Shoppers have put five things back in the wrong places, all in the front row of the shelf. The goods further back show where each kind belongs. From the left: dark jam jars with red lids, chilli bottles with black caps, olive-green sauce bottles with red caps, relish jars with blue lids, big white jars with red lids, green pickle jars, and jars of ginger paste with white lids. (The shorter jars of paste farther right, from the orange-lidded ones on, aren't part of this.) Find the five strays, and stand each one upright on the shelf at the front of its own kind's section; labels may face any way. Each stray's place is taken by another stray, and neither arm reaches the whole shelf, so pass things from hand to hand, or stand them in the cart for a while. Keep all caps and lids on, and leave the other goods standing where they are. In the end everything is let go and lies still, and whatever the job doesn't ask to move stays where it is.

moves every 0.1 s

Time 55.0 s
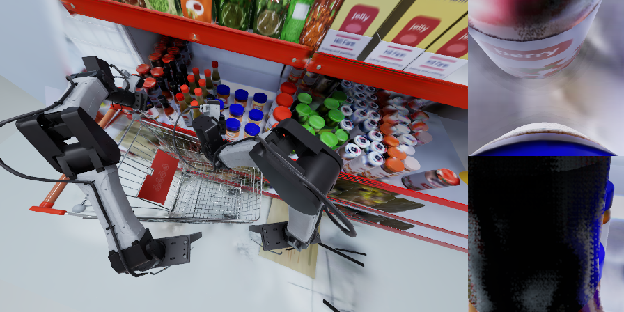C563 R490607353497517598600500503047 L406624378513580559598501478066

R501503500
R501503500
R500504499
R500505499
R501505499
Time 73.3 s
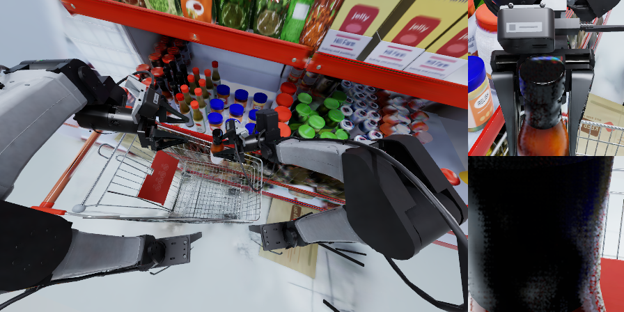C563 R494603307402518489489502599047 L478576306593534512513500401065

L513515508
L518517505
L519515503503500502500
L518513504504499502500
L517512505504499502500
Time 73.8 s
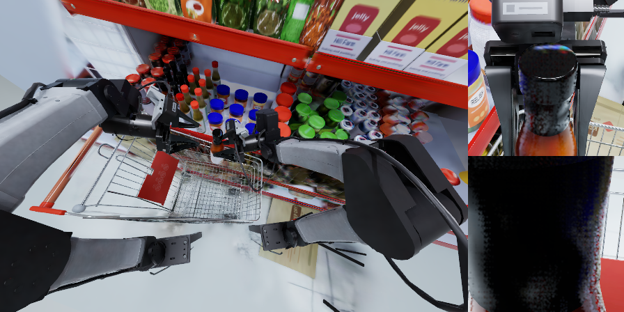C563 R494603307402518489489502599047 L485582307593534511513498401065

L517512505504499501500
L517510505504499502500
L516509505504499502500
L516506505504498502500
L515505505504498502500
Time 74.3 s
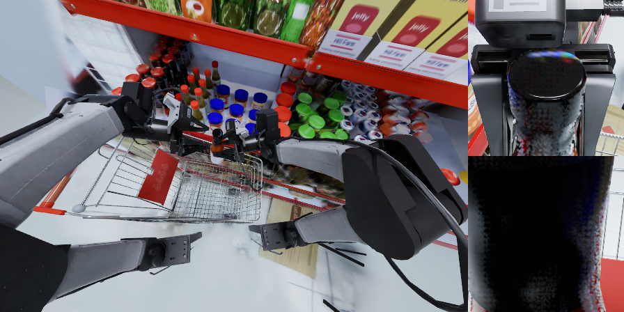C563 R494603307402518489489502599047 L491587308594533511512498401065

L515505505504498503500
L515505506504498503500
L515505506504498503500
L515506506504498503500
L514505504504498503500
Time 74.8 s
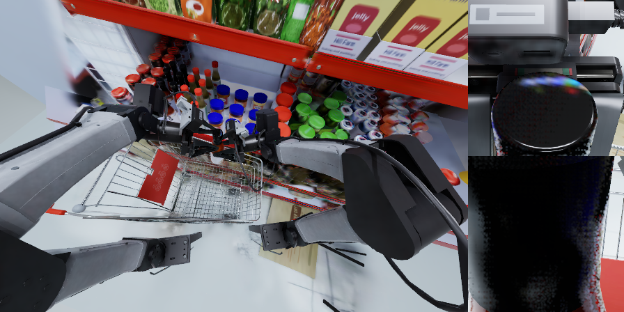C563 R494603307402518489489502599047 L498589308594533509511496401065

L513505502504498503500
L508503502505498503494
L504501503505497503494
L501499504505497503500
L501500503505498503500
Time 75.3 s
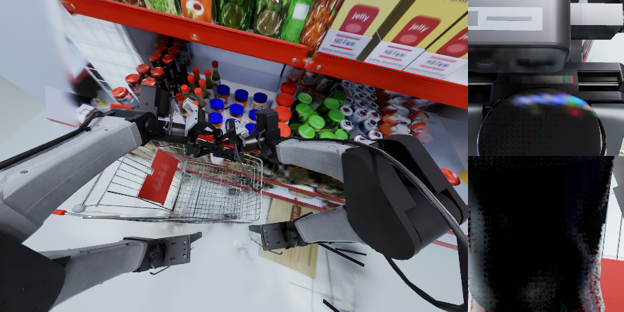C563 R494603307402518489489502599047 L500590308594533509511496401059

L501500502505498503500
L501500502505498503500
L501500501504498502494
L500499502503499501494
hold
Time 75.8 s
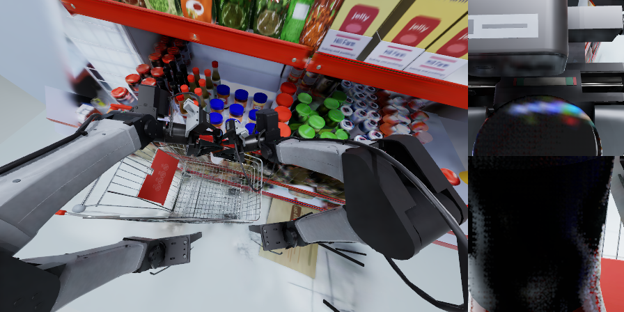C563 R494603307402518489489502599047 L500590308593535512513500401054

hold
hold
hold
L500501500500500500495
L500501500500500500495
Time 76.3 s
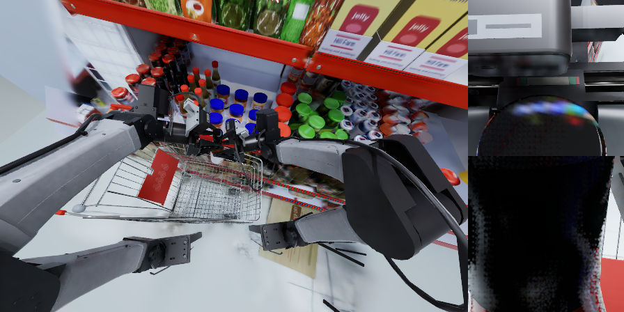C563 R494603307402518489489502599047 L500590308593535512513501401051

hold
hold
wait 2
L500501499499500500494
L500501499499500500494
hold
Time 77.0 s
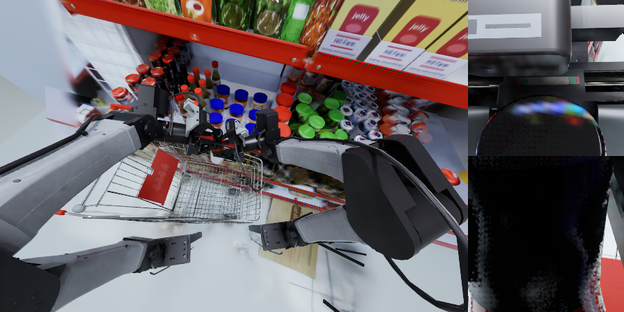C563 R494603307402518489490502599047 L500590308593535512513501401044

hold
hold
hold
L500500500500500500460
L500500500500500500460
L500500501500500500462
